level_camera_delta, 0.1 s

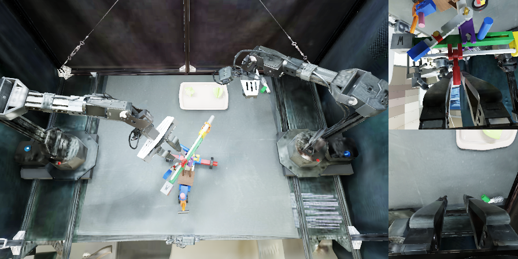R 224 815 530, 5 100 -1, 3 1 100, 23. L -30 722 232, 62 70 -35, 54 -7 84, 12. Camera 974, 1 91 42, 100 -2 0

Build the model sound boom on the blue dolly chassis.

R511506505502478502499 L500500500500500500488
